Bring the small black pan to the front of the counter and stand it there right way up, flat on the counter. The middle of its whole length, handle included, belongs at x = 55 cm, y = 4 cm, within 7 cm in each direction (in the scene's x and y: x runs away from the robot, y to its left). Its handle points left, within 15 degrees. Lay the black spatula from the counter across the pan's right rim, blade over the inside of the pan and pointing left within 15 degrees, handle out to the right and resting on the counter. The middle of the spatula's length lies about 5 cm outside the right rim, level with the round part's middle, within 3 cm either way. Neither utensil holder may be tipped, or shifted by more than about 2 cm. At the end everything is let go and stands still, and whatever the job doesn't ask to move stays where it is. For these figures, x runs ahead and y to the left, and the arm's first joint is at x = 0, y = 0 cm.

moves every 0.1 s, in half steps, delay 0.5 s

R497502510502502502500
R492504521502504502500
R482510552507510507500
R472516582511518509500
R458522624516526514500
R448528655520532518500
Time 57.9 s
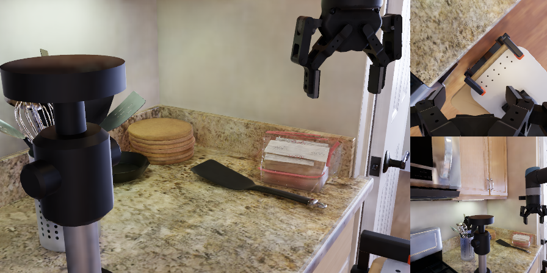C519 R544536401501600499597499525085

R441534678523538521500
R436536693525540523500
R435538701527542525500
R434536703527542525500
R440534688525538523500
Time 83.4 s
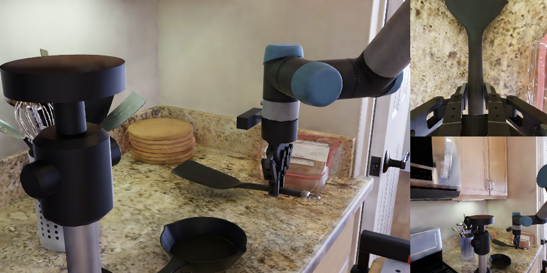C519 R536605478500600499546501589023

R490482499502492502490
R492486501
R494488503
R496488502
R496488502
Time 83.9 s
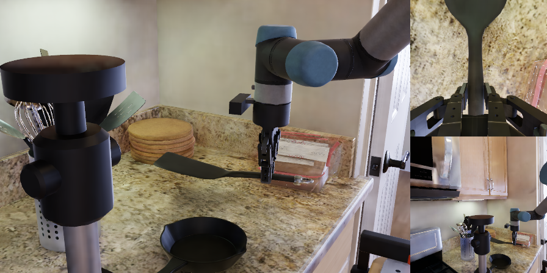C519 R531597475498600498529502596023

R498492502
R498494500
hold
hold
hold
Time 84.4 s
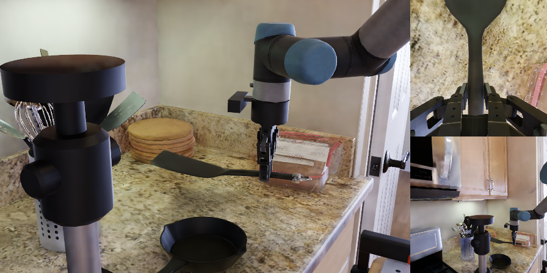C519 R530596475498600499527502596023

hold
hold
hold
hold
hold
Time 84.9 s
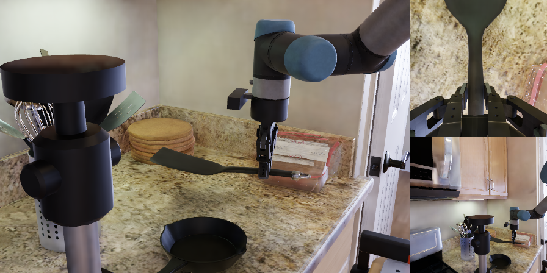C519 R529594475498600499527502596023

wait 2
R500504500500496500490
R500504500500490500490
R498506498498476502490
R496508497498464504490
R493510495499444506490
R491512495497430508490
R491512495497418508490
R489514493497408508490
R489514493497404508490
R489514495497402510490
R489512495497400510490
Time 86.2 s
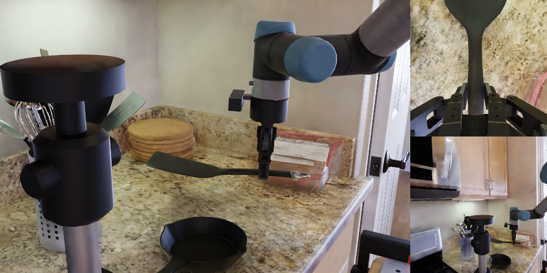C519 R529595475496600498512502599023

R487512495497400510490
R489512495497404510490
R490512497497410508490
R492514497497424508490
R492518497499438506490
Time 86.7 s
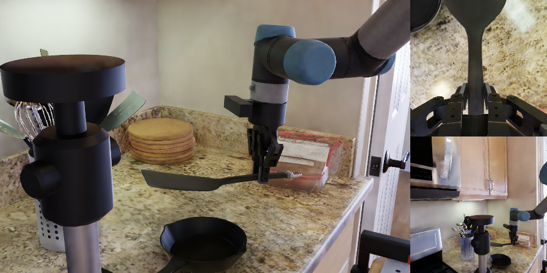C519 R527597474494600494466503594023

R494536499498456504490
R496554498498470504490
R498558500500482502490
R498558500500490502490
R500548500
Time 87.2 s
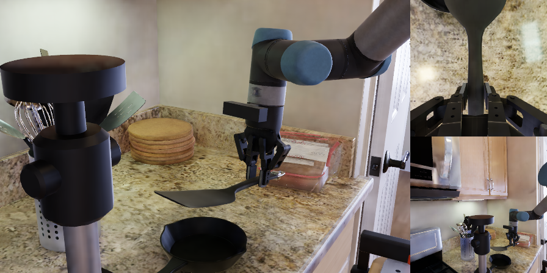C519 R525599473492599490426501567023

R500538498
R500528498498498500523
R500520498498500500523
R500512500498500500523
R500508500500500500523
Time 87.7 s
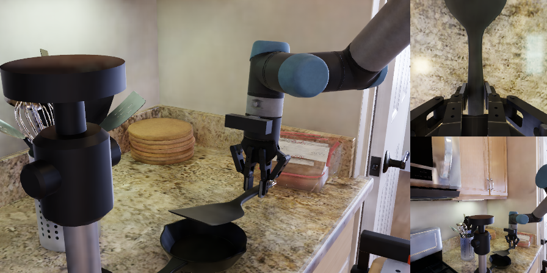C519 R524605473492599488416500555023

R500504500500500500517
hold
hold
hold
R502492500
